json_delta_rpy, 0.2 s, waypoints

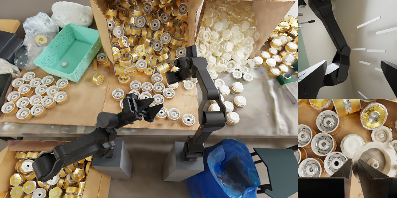R 380 -149 146, 36 21 -91, 37 -93 -7, 6. L 110 -20 354, 25 -84 49, -18 46 87, 78. Camera -196 4 940, 48 1 -88, 4 -100 1

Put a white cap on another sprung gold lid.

{"right": {"position": {"x": -49.8, "y": 45.1, "z": 105.5}, "rotation": {"roll": 21.5, "pitch": 8.5, "yaw": -28.1}, "grip": 0.02}, "left": {"position": {"x": -0.2, "y": -0.1, "z": 0.3}, "rotation": {"roll": 0.0, "pitch": 0.2, "yaw": -0.2}}}
